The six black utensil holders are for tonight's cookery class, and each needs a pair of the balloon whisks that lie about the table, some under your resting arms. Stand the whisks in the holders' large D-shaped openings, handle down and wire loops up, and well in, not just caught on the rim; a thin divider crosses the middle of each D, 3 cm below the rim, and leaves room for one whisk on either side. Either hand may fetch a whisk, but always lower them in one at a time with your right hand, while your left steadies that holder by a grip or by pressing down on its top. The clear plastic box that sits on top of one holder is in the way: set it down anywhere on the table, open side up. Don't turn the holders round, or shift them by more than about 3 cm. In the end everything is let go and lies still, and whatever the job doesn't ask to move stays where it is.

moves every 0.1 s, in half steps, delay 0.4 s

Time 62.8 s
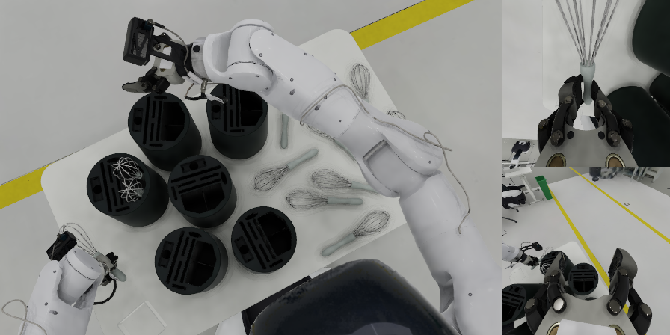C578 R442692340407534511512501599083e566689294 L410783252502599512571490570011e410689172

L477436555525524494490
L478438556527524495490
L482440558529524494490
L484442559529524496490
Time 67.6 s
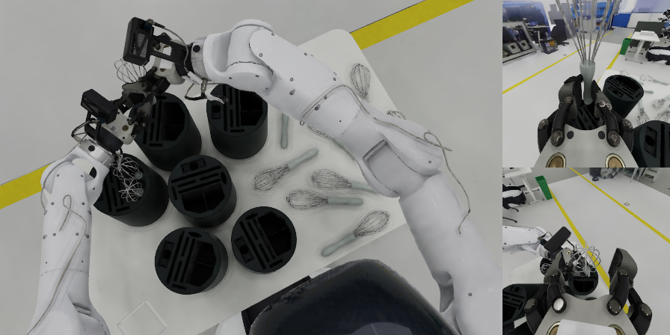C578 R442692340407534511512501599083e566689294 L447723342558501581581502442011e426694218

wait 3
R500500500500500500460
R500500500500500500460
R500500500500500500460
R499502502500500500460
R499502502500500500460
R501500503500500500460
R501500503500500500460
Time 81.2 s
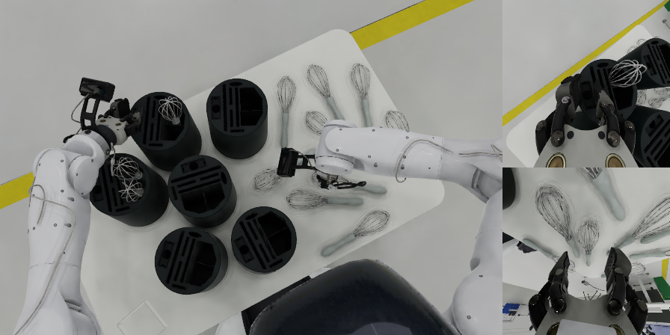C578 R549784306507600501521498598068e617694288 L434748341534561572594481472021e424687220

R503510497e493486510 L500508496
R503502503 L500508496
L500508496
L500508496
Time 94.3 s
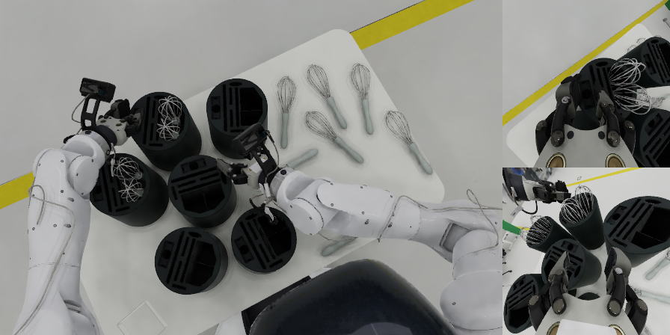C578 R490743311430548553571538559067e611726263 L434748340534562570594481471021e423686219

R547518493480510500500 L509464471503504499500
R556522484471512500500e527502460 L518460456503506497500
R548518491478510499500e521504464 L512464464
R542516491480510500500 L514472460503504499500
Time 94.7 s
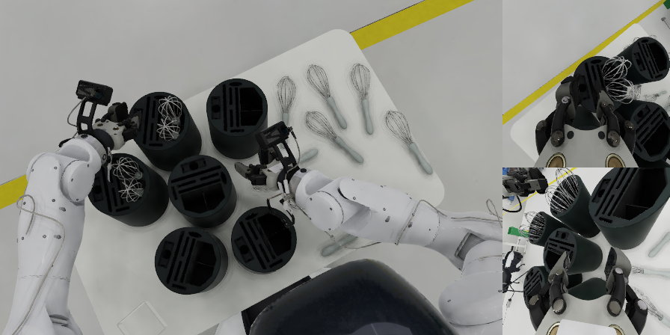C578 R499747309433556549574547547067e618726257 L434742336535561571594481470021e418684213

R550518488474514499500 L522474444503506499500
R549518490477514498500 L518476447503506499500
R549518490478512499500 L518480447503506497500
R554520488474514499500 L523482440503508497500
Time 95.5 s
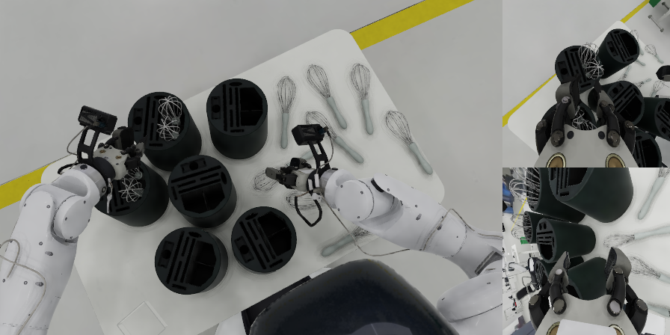C578 R519754304440571536579559516067e627725246 L443732316542558569590480462021e409680194

R548516487478514496500 L513496442503506499500
R553518485476516495500 L515498434503508499500
R550516492480516495500 L513498442503506497500
R546516486478520496500e417556409 L512504441503506497500
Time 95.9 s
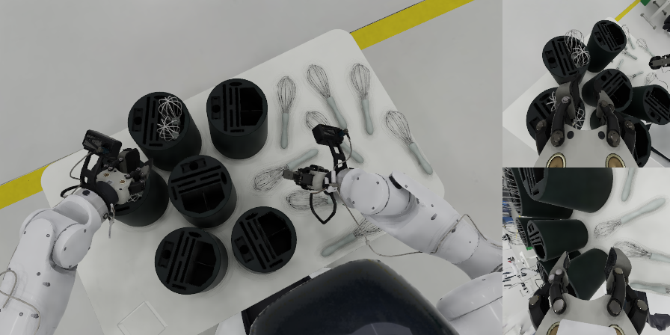C578 R528757302445578531581558499067e629725239 L446731304547556568588479457021e407678183

R544514481474524499500 L514504432503508499500
R540512485478520501500 L511506439501506498500
R542512486480518500500 L512506441502504496500
R553516485478520494500 L513508433503506497500
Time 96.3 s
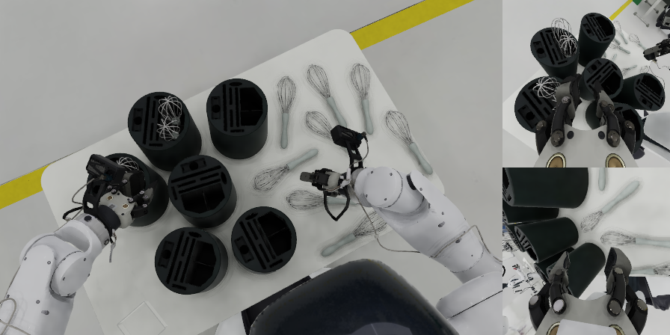C578 R539761299452584523583553482067e624729230 L449731292551554567585479452021e406676173

R546516486485518500500 L511508439503506499500
R523510493493510501500 L504504469
R506504496 L502500492
hold
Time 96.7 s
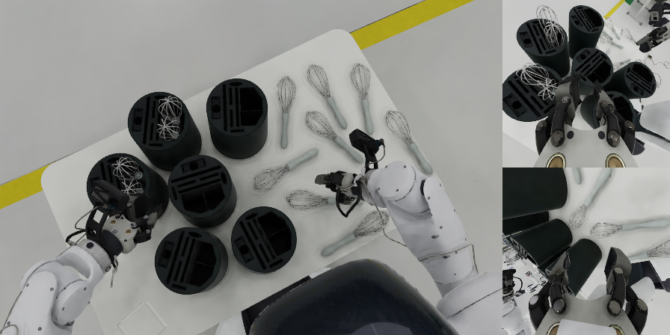C578 R549764296456588516581547464067e615733220 L452732279555551566583479448021e407672164

hold
hold
hold
hold
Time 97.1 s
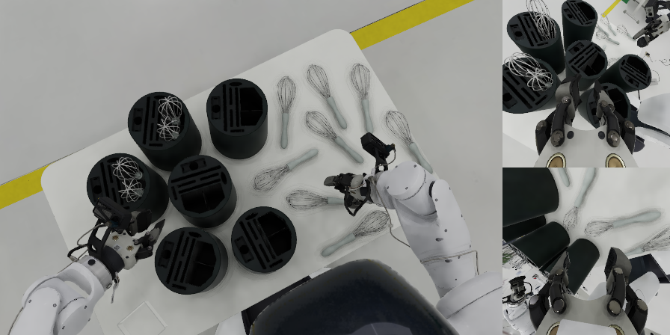C578 R552765295456588516579546459067e615733218 L453733275556551565582479447021e408670160

hold
R509502509502496496500
R517502517503492493500
R531504534504486486500
R539504544505480485500
R551506557507476481500 L502500490
R552506559507474481500 L504500478500502500500
R544504551506478483500 L505504476
R544504551503478484500e546454572 L505506469501504498500
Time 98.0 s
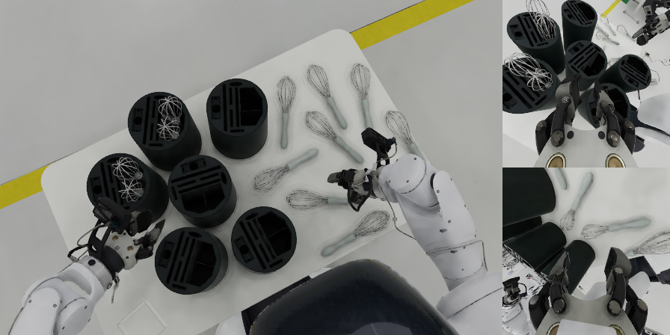C578 R556766300460591513585542467067e621731225 L453733275556551565582479447021e408670160

R547506555504476482500e546446576 L508508460502506496500
R550506554506480483500 L506510463
R547504550503478484500 L507510461501502498500
R547506555501474483500e523448566 L509510456503504499500
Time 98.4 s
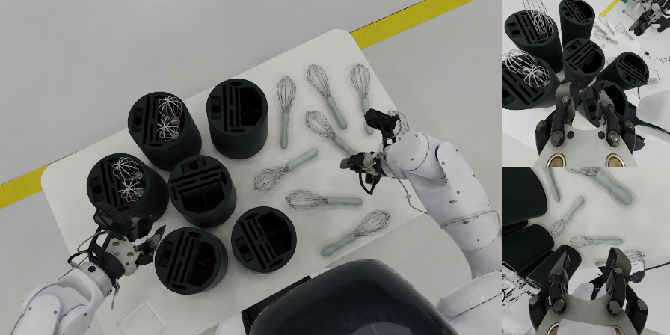C578 R564768309468594509593533484067e630724239 L454733270557550565581479445021e408668157

R540504552502480486500e522444561 L508512460
R550504554501480483500 L509512462499504497500
R552506555499474484500 L509516458501506498500
R543502551501480487500 L506518463
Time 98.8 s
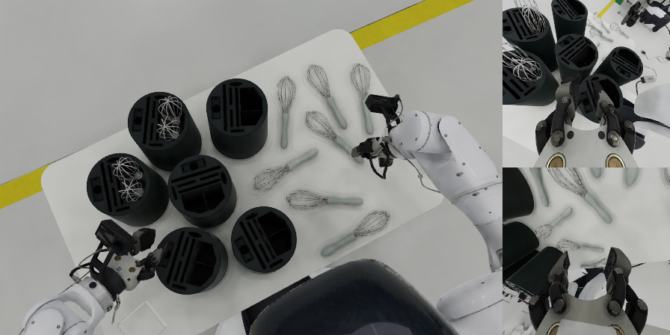C578 R573769319477597505597523501067e635716251 L455734262559548564579479443021e410665152

R540504552501480487500e500458548 L505520469499502497500
R545508554498474486500e494456555 L505522476
R551504552499480484500 L503524479
R544506551500480487500 L500524485500502500500
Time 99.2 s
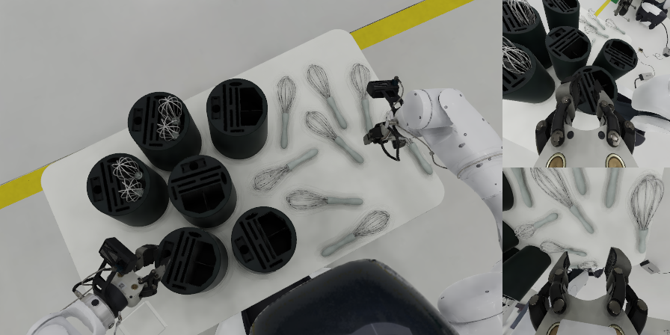C578 R582771329486599503598513516067e636708262 L457737255561548563577479440021e411663149

R542514552497476488500 L501524489
R535514547496480489500e474480541 L502522492
R529520542497482492500e475478539 L503520495
R535524538498484490500 L500520496
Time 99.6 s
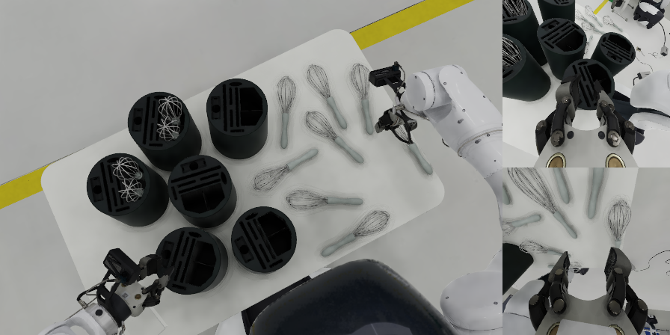C578 R591773338496600499594504533067e633703270 L457740251563547562576479439021e411663148

R529524533497488492500 L501518498
R514518522497490497500 L501514498
R506520511e491488515 L500512500
R504522506e497486512 L500512500
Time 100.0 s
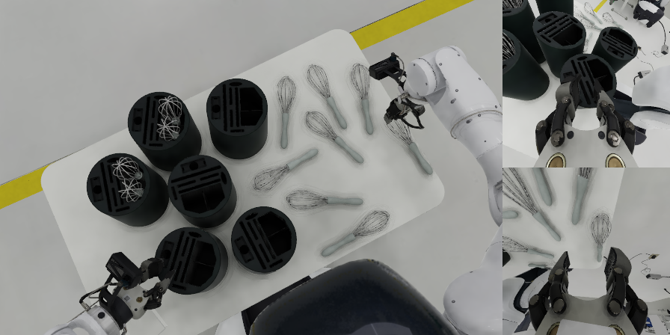C578 R598778346503600496589499546067e628701277 L458744250563547562576479439021e411664149

R512518503 L502510501
R507514503501498498500 L502508501
R502514501 L500506500
R500514500 L500508500
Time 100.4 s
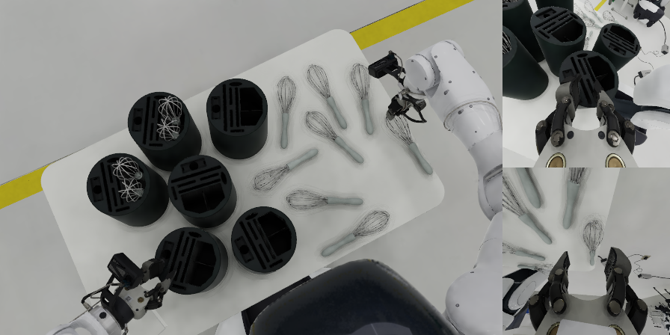C578 R599783349504600495587499550067e624701280 L458746250563547562576479439021e411665150

R502514501e498490508 L500508500
R502514501e498488510 L500508500
R509504504 L499508497
R507500503 L499508497
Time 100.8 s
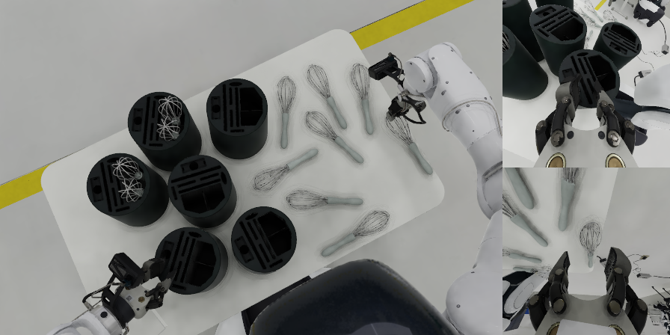C578 R600785349505600495586498550067e623701281 L458747250563546562576479439021e410665151

L499508497
L499508497
L499508497
L499508497
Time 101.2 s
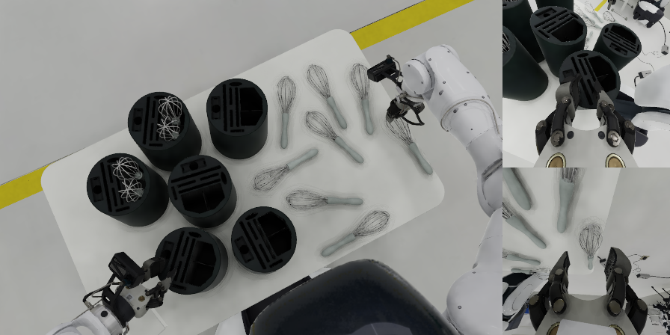C578 R600788349505600495586498551067e623700282 L458747250563546562576479438021e410666151

L499508497
L499508497
L499508497
R504520500500498500500 L499508497
R509540500500496500500 L499508497
R506532496 L499508497
R501530494 L499508497
R499532497 L499508497
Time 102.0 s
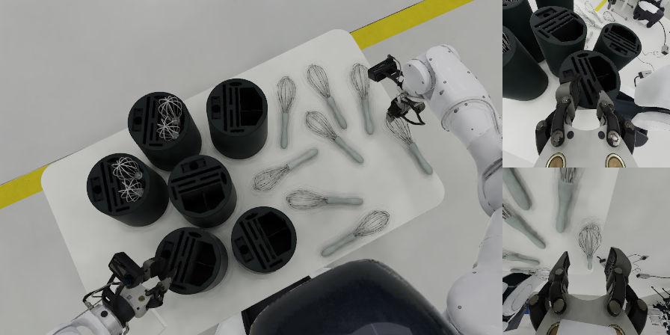C578 R601788350505600496586498551067e622700282 L458747250563546562576479438021e410666151

R499534493 L499508497
R498528495 L499508497
R498522495 L499508497
R498520495 L499508497
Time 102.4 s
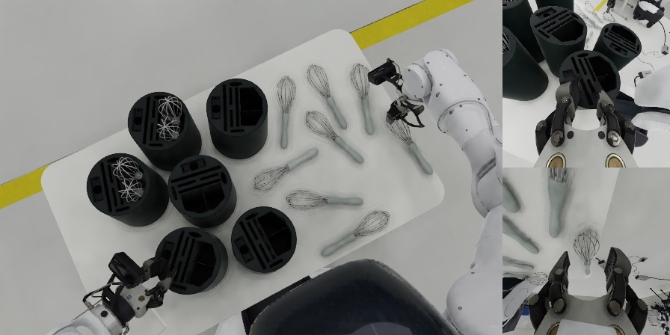C578 R603795350505600496585498552067e620702282 L458747250563546562576479438021e410666151

R499518497e490498507 L499508497
R499518497e490498507 L499508497
R501514498 L499508497
R496512498 L499508497
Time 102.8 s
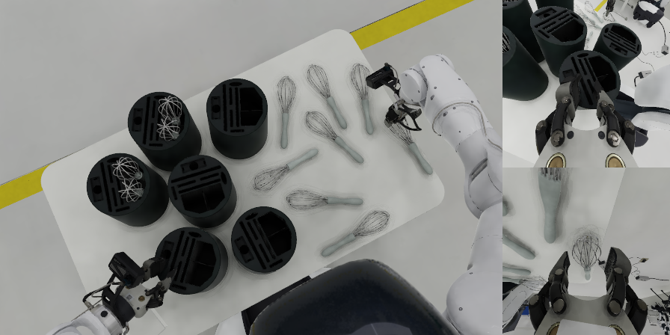C578 R603799349505600496585498552067e618703283 L458747250563546562576479438021e410666151

R496508498 L499508497
R498504499 L499508497
L499508497
L499508497
